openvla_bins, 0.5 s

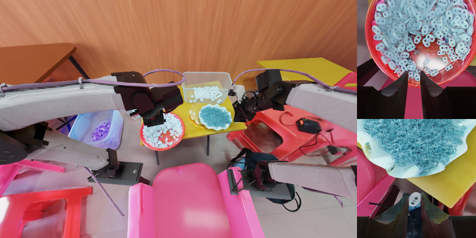R 284 -2 550, -35 21 91, 72 -57 41, 15. L -98 14 490, -11 4 99, 98 -18 12, 16. Camera 549, -4 -59 -81

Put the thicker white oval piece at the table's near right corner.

151 140 156 129 106 110 0 174 162 144 139 116 115 47
